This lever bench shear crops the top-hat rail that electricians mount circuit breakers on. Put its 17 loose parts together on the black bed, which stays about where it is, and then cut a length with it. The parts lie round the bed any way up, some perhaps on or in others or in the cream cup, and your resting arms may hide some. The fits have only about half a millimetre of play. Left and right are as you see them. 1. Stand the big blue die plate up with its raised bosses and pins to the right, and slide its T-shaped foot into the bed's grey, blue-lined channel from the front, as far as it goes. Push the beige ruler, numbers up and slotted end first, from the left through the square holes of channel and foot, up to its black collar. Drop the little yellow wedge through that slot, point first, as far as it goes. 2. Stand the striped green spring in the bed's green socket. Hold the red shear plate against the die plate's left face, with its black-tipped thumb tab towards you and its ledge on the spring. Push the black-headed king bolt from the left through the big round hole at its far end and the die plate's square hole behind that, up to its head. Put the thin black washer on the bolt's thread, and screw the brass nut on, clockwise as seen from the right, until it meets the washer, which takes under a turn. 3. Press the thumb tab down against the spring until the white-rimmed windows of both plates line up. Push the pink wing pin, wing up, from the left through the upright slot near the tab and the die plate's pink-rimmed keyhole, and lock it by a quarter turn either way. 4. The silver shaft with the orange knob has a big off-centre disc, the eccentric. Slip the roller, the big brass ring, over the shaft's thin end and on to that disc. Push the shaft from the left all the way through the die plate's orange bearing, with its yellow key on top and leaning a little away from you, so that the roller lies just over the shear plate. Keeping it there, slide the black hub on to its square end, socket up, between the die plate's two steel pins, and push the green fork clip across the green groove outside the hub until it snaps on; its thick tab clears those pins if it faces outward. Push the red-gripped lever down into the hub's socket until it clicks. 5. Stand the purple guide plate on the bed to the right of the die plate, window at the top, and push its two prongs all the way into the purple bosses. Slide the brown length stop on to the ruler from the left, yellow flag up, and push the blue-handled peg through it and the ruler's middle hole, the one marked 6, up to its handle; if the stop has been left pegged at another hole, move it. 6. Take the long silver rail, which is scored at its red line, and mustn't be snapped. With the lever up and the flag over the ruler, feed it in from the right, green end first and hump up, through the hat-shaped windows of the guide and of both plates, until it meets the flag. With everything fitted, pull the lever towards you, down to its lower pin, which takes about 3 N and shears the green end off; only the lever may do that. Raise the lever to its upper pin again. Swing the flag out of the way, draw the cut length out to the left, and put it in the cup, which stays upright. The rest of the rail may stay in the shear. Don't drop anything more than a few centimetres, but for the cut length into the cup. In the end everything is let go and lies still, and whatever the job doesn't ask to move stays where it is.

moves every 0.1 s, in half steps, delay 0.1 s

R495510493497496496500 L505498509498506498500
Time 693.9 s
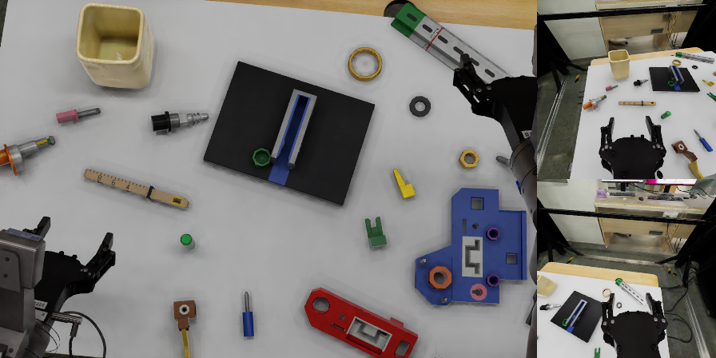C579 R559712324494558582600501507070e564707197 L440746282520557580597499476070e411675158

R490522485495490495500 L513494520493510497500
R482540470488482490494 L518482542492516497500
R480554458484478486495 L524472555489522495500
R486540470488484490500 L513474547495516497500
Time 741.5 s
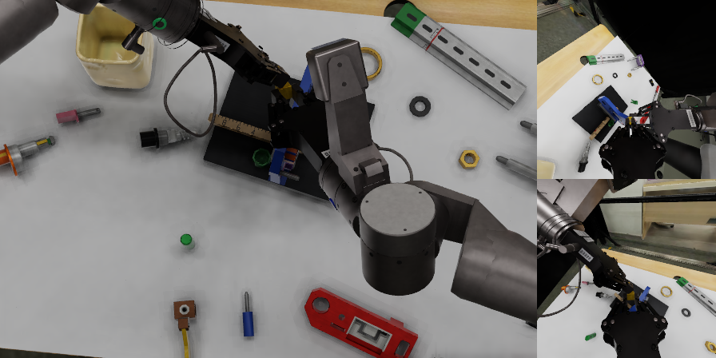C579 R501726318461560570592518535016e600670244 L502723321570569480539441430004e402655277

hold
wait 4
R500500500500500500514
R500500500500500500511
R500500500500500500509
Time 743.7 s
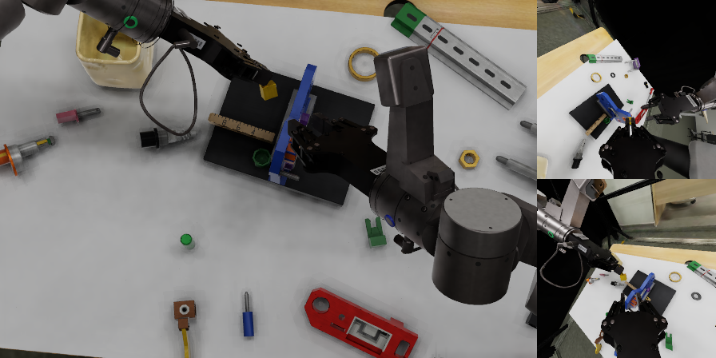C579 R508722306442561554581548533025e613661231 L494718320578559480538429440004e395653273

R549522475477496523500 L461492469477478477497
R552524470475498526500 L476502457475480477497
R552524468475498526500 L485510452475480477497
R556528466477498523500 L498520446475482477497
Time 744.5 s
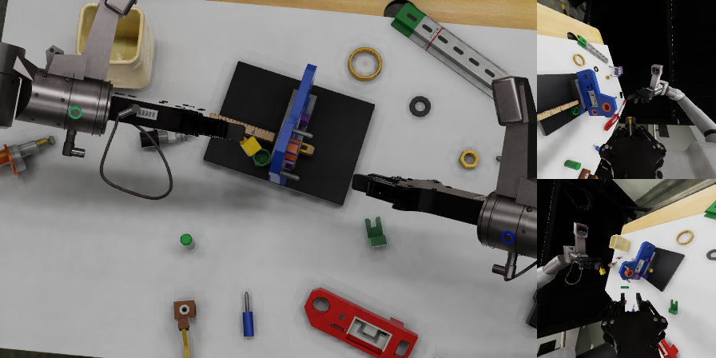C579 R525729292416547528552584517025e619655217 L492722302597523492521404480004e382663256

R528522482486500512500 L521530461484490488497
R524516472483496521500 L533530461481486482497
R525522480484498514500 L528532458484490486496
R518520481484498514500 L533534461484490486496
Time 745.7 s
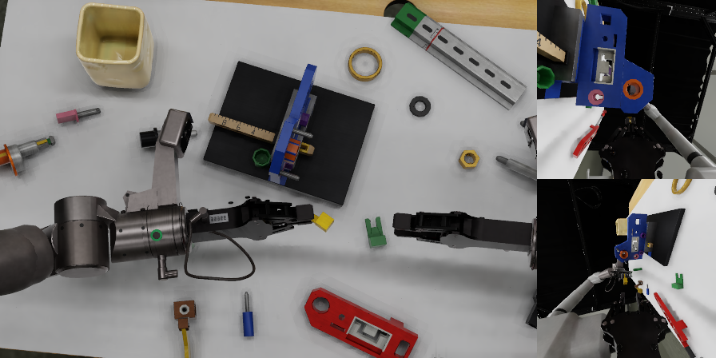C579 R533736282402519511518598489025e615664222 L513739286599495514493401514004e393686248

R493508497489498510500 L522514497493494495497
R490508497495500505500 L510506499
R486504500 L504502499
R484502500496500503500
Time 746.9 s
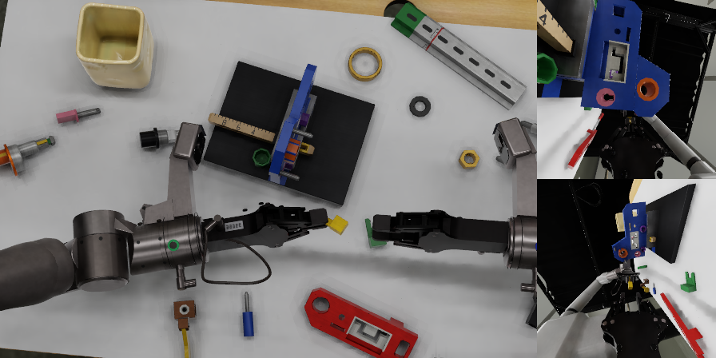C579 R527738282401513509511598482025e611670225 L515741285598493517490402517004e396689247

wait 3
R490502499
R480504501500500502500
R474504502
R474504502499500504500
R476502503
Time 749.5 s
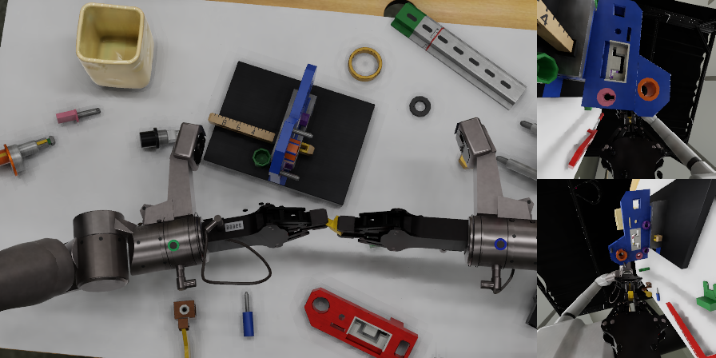C579 R517740282401512508510598482011e607674227 L515741285598493517490402517005e396689247

L500500500500500500508
hold
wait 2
L479502497
L461502494
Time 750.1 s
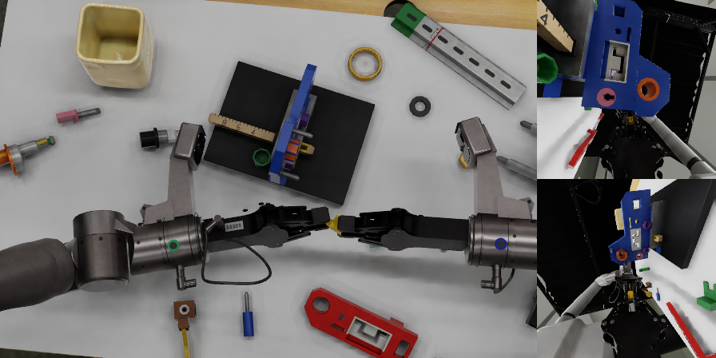C579 R517740282401512508510598482011e608674227 L514740285598492517490402516013e395688246

L448508491
L450508487
L468508490505502507500
L487506496510502515500
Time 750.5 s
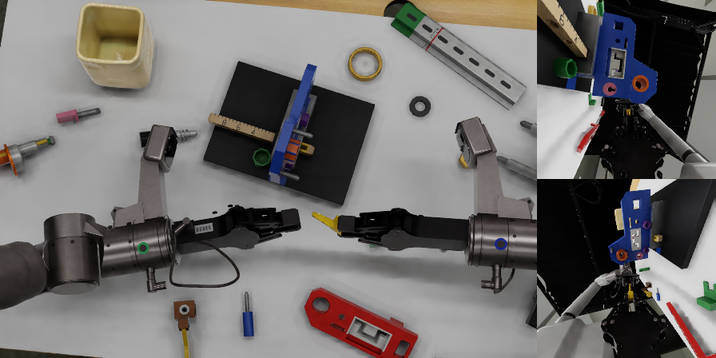C579 R517740282401512508510598482011e608673227 L505742284598494517492401515013e390685245

R512494500505506495490 L485498506515502522500
R524488501511510490490 L473494512520502525500
R536478501516516486490 L458488520522502527500
R541472504520522481490 L451488525520504529500
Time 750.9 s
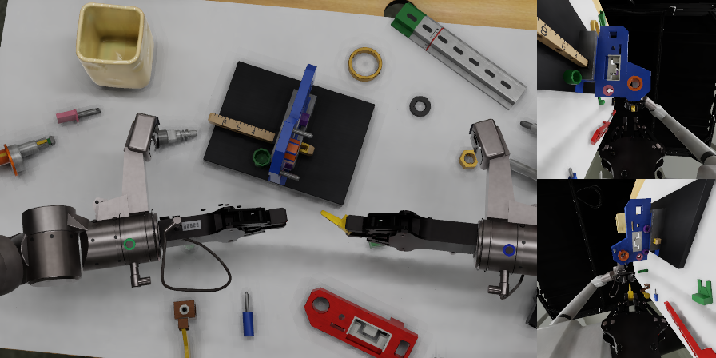C579 R521738283403517516516598488011e612668222 L501741286598510516510401502013e384678244

R539472506516524482490 L442486533520502527500e457454484
R531476508512526482490 L438482535522502525500e461456479
R519484503507518489490 L457488524512500516500
R513486504503516492490 L457490524512500516500
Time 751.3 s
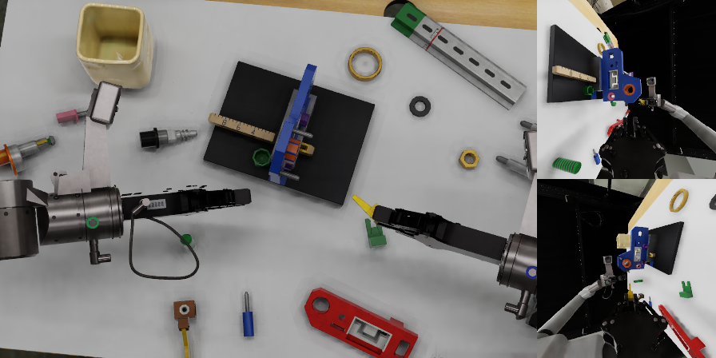C579 R527733284410526534526596494011e618659213 L490739293595525517527404489013e376669242

R516488514503522490490 L445490526515502520500
R514486510503520492490 L446488530515502518500
R509490509501520492490 L448488530515502518500
R510492513499524490490 L442488531515502522500
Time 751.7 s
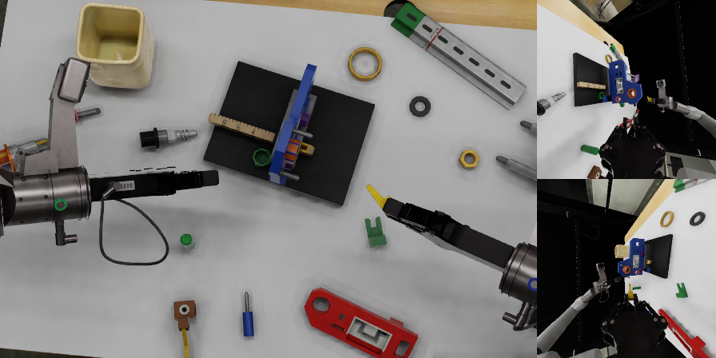C579 R531731288418532548532594490011e620654209 L480737297592535518539410479013e372663240

R508490511497522492490 L444488532513500520500
R504490512495522493490 L444486532515500518500
R503494518495524493490 L440488531517502522500
R500492514495520495490 L444490530515500520500
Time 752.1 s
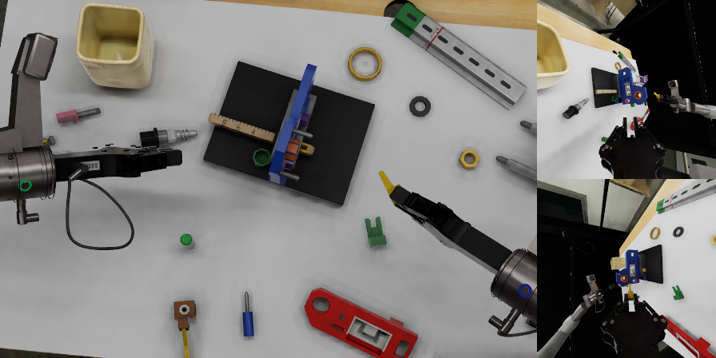C579 R532730291431539561535592481011e621652207 L467735304586547522552420469013e369656238

R498494514492522497490 L446486530515500518500
R497496519489526495490 L440488531515502522500
R494496513492518497490 L451490527513500518500
R488494516488520500490 L453488527515500520500
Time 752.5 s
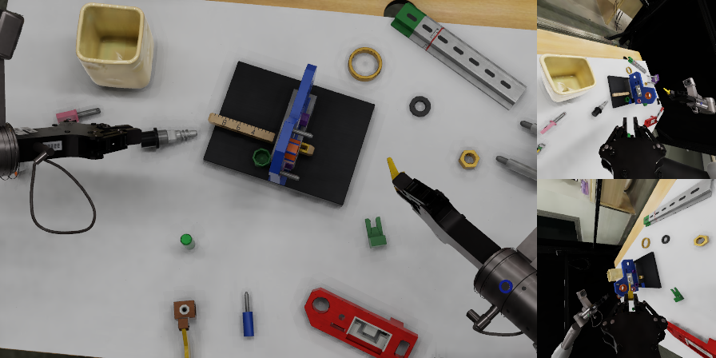C579 R533730294442545568534589469011e621653207 L457733310579555527562431461013e367651235

R492500525484528498490 L443490528520502527500
R481496525482528503490e485546510 L446486530522502529500
R479498525478528503490e481554511 L455488525522502529500
R479504521477526505490 L470492516522502529500
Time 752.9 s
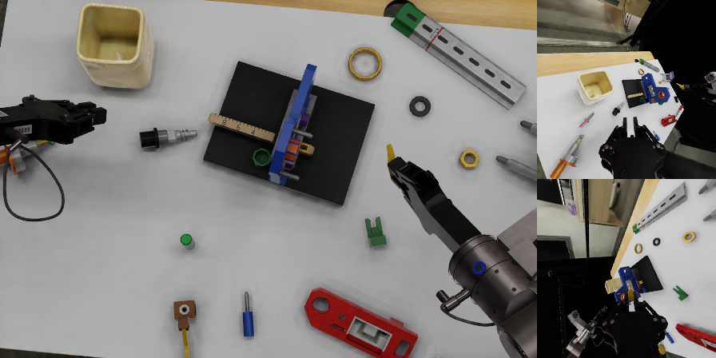C579 R532731299459557571526582449011e618660210 L446731315567566535573452451013e365647232

R475502524477524507490 L479494511520502527500
R477506525475524508490 L494494503510502515500
R474504528475524508490e458576516 L500496500
R475510524473524510490
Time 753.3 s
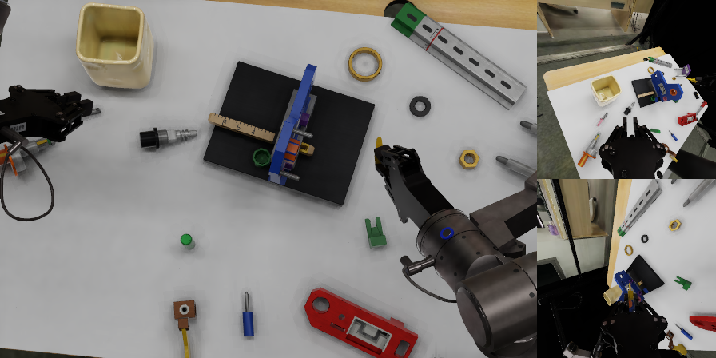C579 R528734303468570564513570430011e612671215 L444731317559570540577466447013e365645231

R473510522473520512490
R475514522471520512490
R473516522472520514490
R471518520472518514490
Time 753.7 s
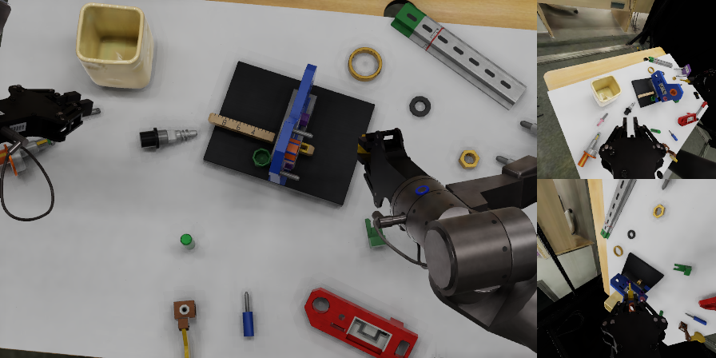C579 R523737307471580553497554416011e602684220 L444731317559570541577466447013e365645231

R472520518470518514490
R470520518470516516490e436546519
R470520518472514518490e436542517
R469524512470514518490
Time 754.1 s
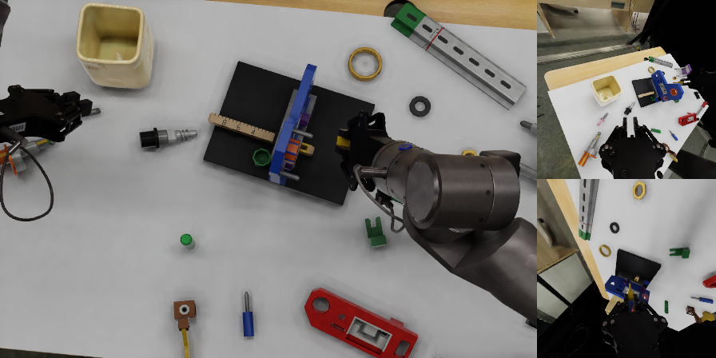C579 R518742309466586537482533407011e590692225 L444731317559570541578466447013e365645231

R469526510468514519490
R471524512472510518490e437528515
R475520510478508517490
R479520505482508515490
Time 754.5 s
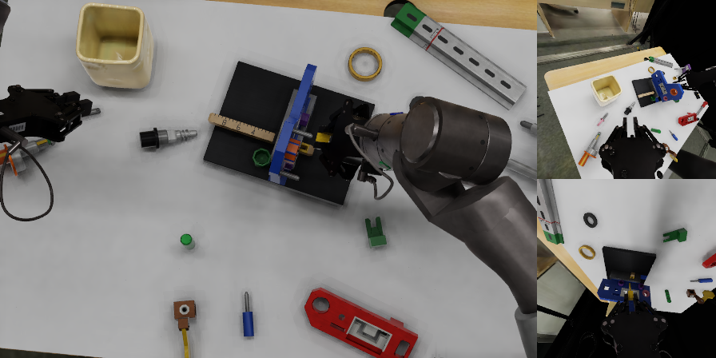C579 R512747311457588522473511404011e580697228 L444731317559570541578466447013e365645231

R488512502489504508490
R494508503494502503490e461518495
R494510503494502503490e456520490
R488514498493504507490
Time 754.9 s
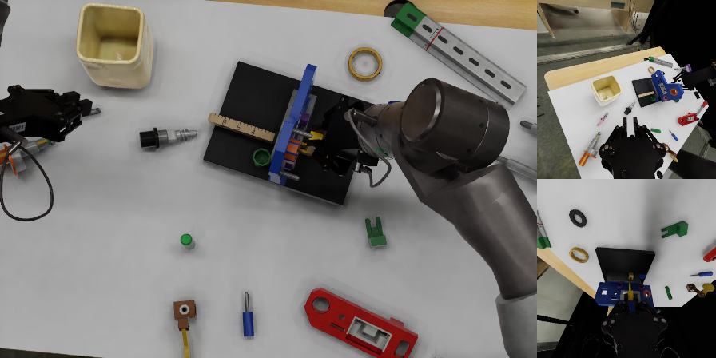C579 R510749311455587518471505404011e574700228 L444731317559570541578466447013e365645231

R492516499495504505490
R494516501495502505490
R494514501495502505490
R498508502e473508496
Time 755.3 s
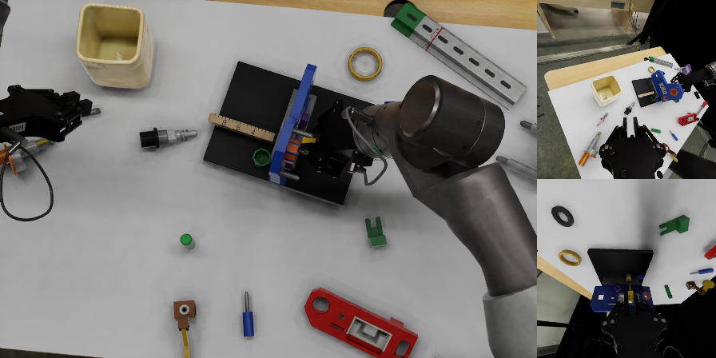C579 R509752311452586515470500405011e570701228 L444731317559570541578466447013e365645231

Re477508495
R496500499
hold
hold
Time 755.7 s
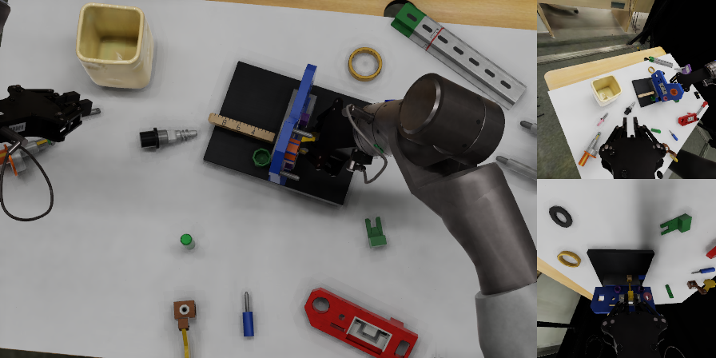C579 R509752311452586515469500405011e568702227 L444731317559570541578466447013e365645231

R498506500
R498510502
R498512502
R498510502
R498510500
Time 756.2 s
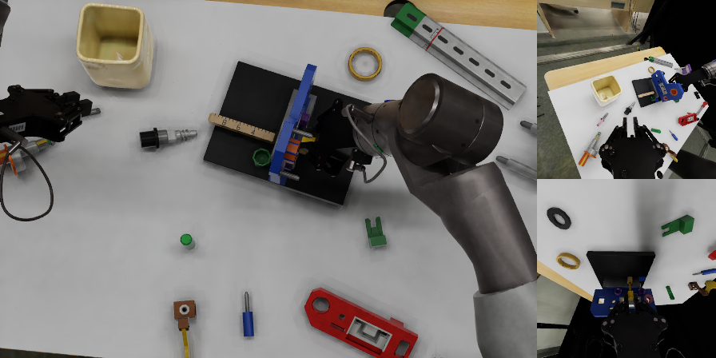C579 R509754312452586515469500405011e567702227 L444731317559570541578466447013e365645231

R498510500e483506494
R496512501e481506493
R496514501
R496508501
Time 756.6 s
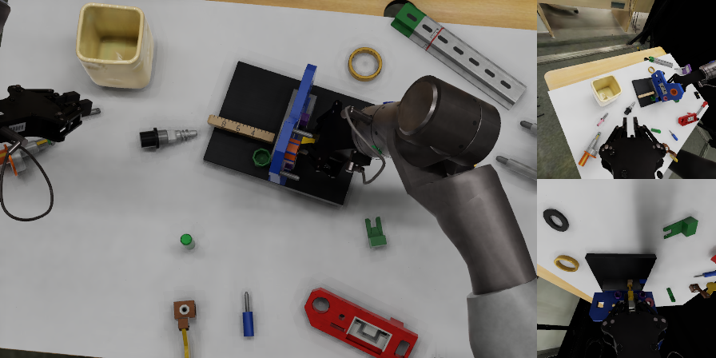C579 R509757311452586515469499405011e565703227 L444731317559570541578466447013e365645231

R496508501
R496512501
R496512501
R496508501
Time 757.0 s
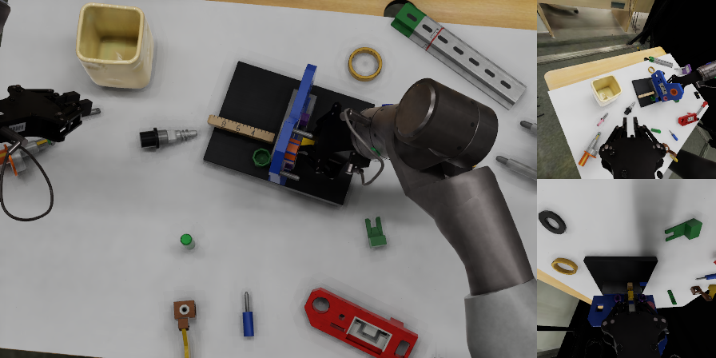C579 R509759311452587515469499405011e565703226 L444731317559570541578466447013e365645231

R496506501
R496510501
R500500500
R500500500
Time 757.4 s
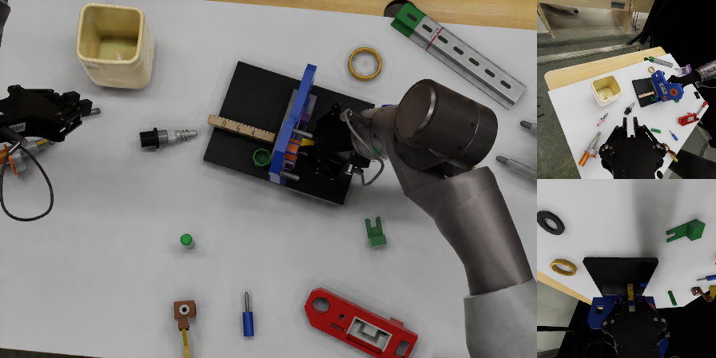C579 R509759312452586515469499405011e564703226 L444731317559570541578466447013e365645231

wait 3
R500504500
R500506500
R500508500
R500500500
hold
hold
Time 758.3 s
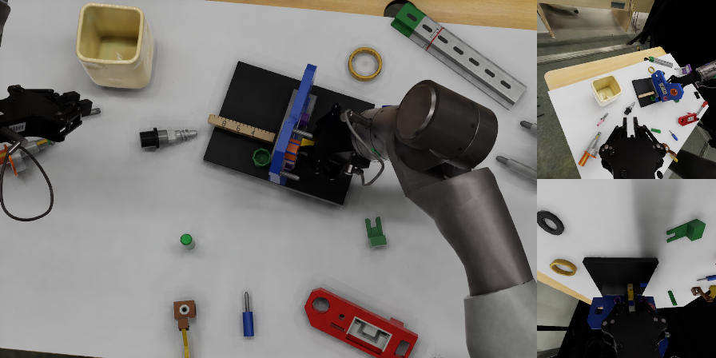C579 R509759311451586515469499405011e564703226 L444731317559570541578466447013e365645231

hold
R500502500500500500514 L506512499506504501500
R500502500500500500511 L512524496512508502500
R504492497500500500508 L525546480516516502507
R509484495 L534560471521520503507
R510486497 L525546474512512502500
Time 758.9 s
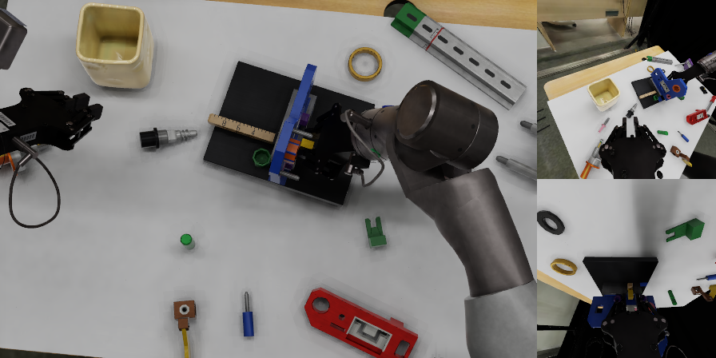C579 R509758311451586515469500405020e565703226 L448737316561565545572477435019e365648232

R514482498 L523540466510512501508
R518472495 L529542462518518499507
R518474497 L530546455512516498505
R514480498508492497500 L525540450510514499508
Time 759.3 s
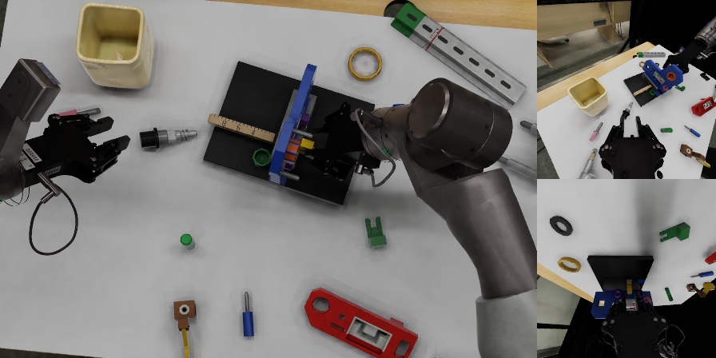C579 R512753310452586515469500405020e568703225 L453744309566561545565485425026e366652233

R512484496513482494500 L526536444514516498507
R512488496513480492500 L527542436514518498500
R516490496513480490500 L525538432512518498500
R516488498515480492500 L522534428510516497500
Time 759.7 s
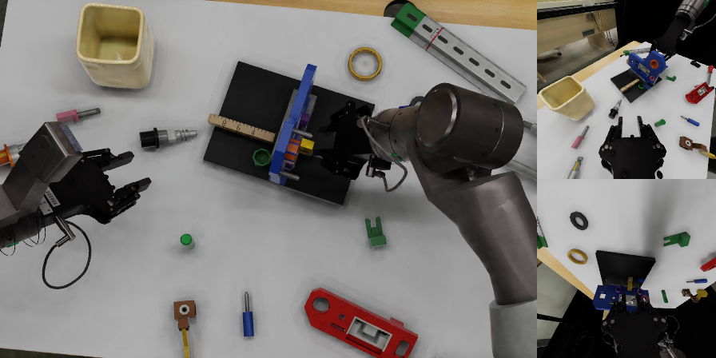C579 R514750310454587517482510402020e571702225 L459750298572555543554494416033e367656233

R518486497515482492500 L520532428508514497500
R512494496509490495500 L512524454502508500500
R514492496511486492500 L510520454502508500500
R522488497515478490500 L512518442508514499500
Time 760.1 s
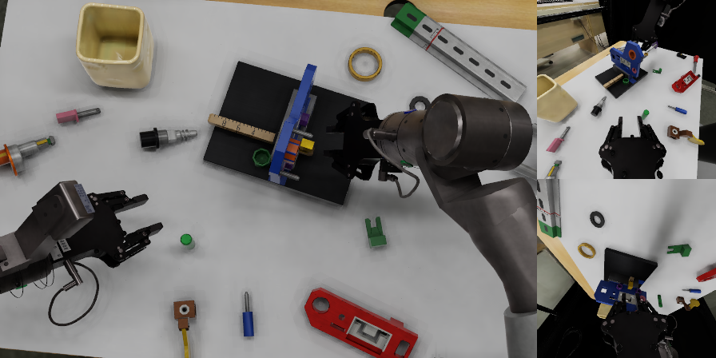C579 R516748309456587520494520402020e576701223 L462754288576551540547499412033e368658232

R520490499513482492500 L510520442504512497500e502516484
R524488499515480492500 L515522465502506498500e505522489
R530484496521474489500 L523522480502504500500
R538484495522472487500 L519514489
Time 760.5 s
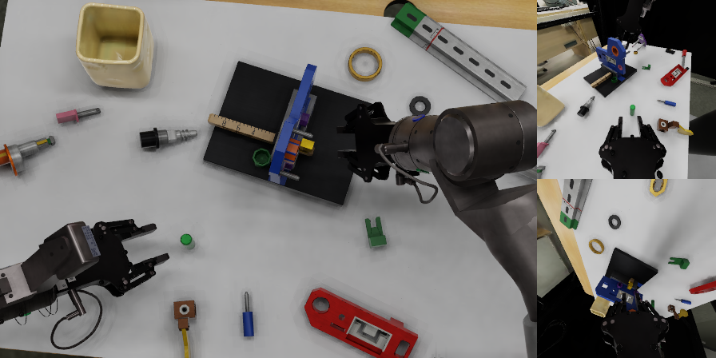C579 R521745309458587524512532406020e581699222 L465758279579550536541501409033e369661231

R537484493520472487500 L505506495
R540484494520472487500
R542486494522472487500
R544486494522472487500
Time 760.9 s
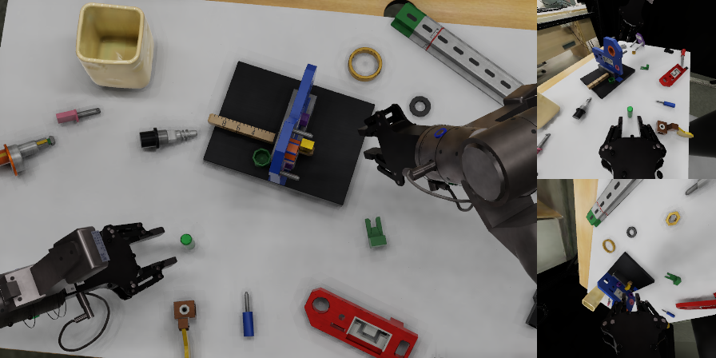C579 R528741308459586530535545418020e590695218 L466759279579550536541501409033e369662231

R546486495522472487500
R546486497522472487500
R546488495520472487500
R546488495520472487500
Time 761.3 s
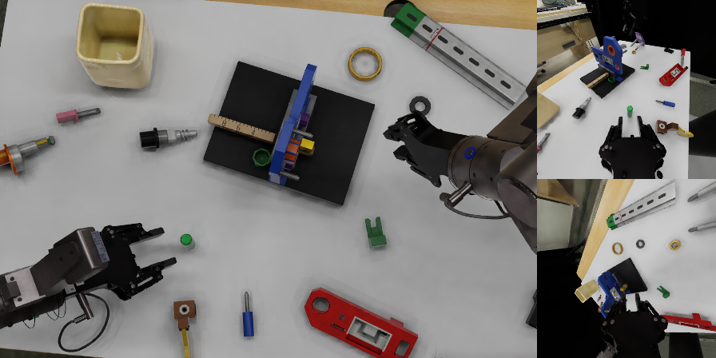C579 R536738307459584535555553435020e599689213 L466759279579550536541501409033e369662231

R546488495522474487500
R546488495522474487500
R544490494520472487500
R544492496520472485500
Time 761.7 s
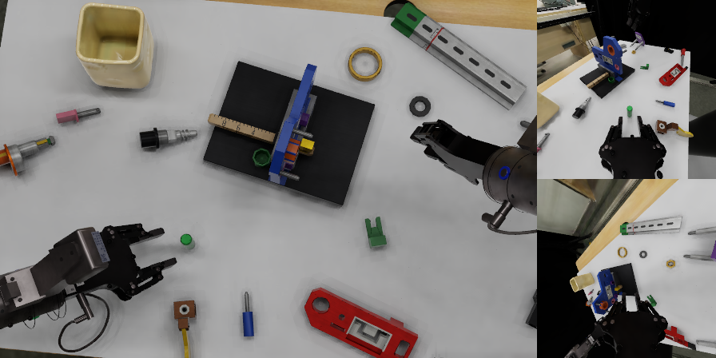C579 R544735307458581541571557458020e606682208 L466759279579550536541501409033e369663231

R542492496522472485500
R540492494522472487500
R537494493520472487500
R525498494509486493500
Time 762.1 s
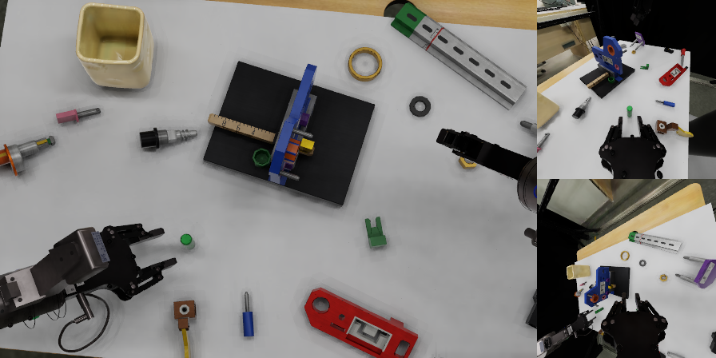C579 R550733306456578545582555485020e612674204 L466759279579550536541501409033e369663231

R522498497511486492500
R522496499517478490500
R522500497511484490500
R520500497511486492500
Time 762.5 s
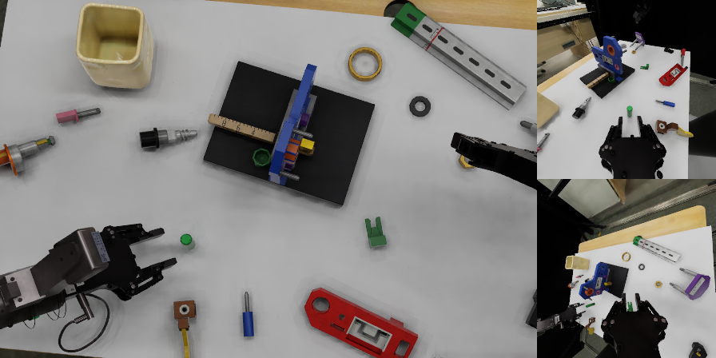C579 R554732306455576547586551499020e615669202 L466759279579550536541501409033e369663231

R518498497515482492500
R520498499513484490500
R518498499515480490500e507482493
R516498500521474489500
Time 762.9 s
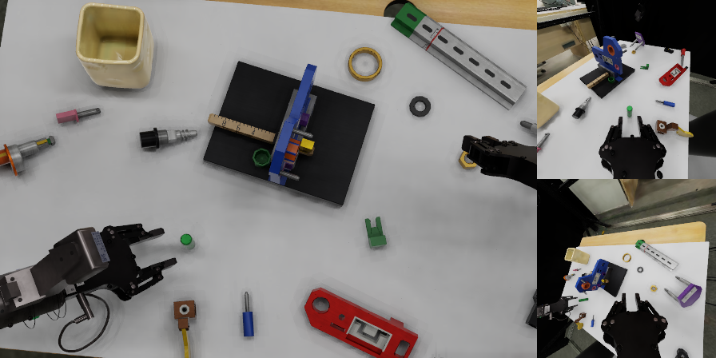C579 R556731305452573549587545518020e617665200 L466759279579550536541501409033e369663231

R516502498520474487500
R512504496520472487500
R508504497511484492500
R508504499
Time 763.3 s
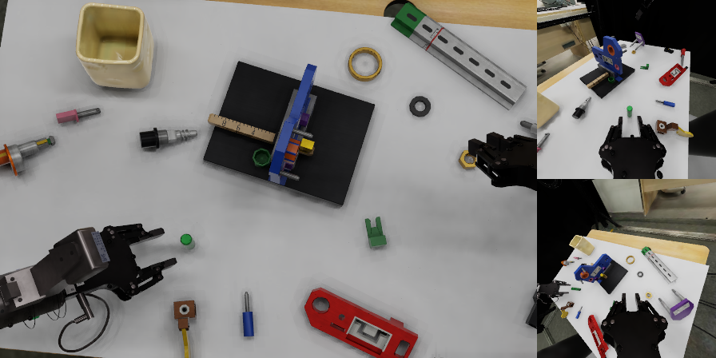C579 R557731305449570550585535538020e618661200 L466759279579550536541501409033e369663231

R504500501
R504500501
R504500501
hold
hold
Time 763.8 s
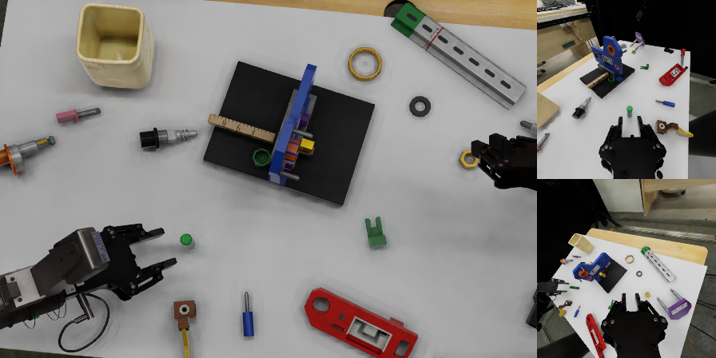C579 R558731305449570550586535538020e618661200 L466759279579550536541501409033e370663231

hold
L511508505500496500500
L520514509500492500500
L521514507500492500500
L511508505
L509506505
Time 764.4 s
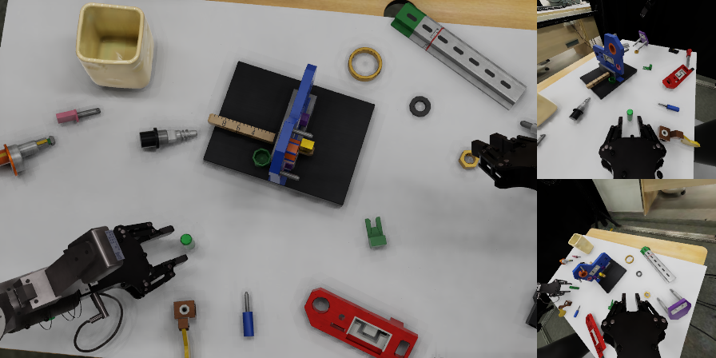C579 R558731305449570550586535538020e618661200 L469761280577550539545501411033e371666232

L509508507
L511506508
L510506511
L510506511
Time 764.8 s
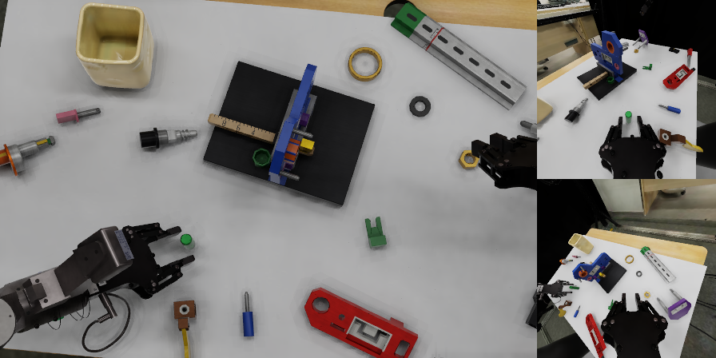C579 R558731305449570550586535538020e618661200 L471763280577550539545500410033e372668233

L510504511
L505500509502498500467
L501498508502498500467
L499498506500500500479
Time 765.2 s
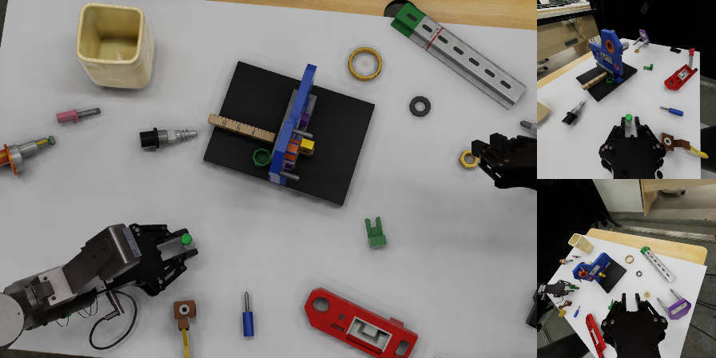C579 R558731305449570550586535538020e618661200 L472764281577550539545501411014e373670233

L499498506500500500486
L499498506502500500486
L499498506502498500486
L499498504
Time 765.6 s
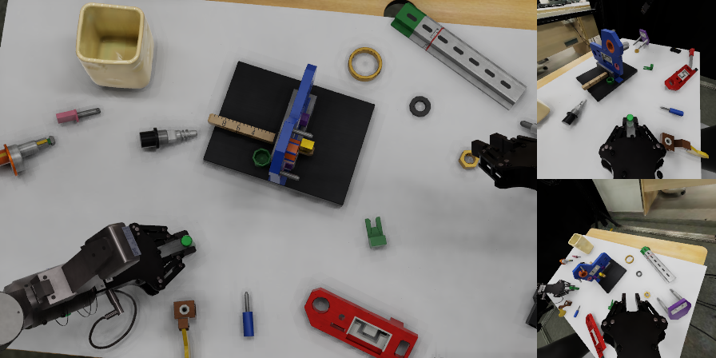C579 R558731305449570550586535538020e618661200 L472764281577550539545500411014e373670233

hold
hold
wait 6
L500488502
L500478502
